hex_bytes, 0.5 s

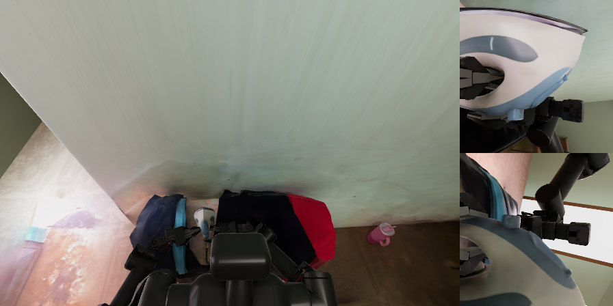R -106 1084 378, -99 13 -10, -12 -21 97, 37. L -143 1072 398, 91 16 39, 37 16 -92, 0. Camera 1183, 1 77 64, 100 -1 0

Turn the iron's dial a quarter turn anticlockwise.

7FD7EF80E8037F780AFFF7E37448117F47E4813FFF
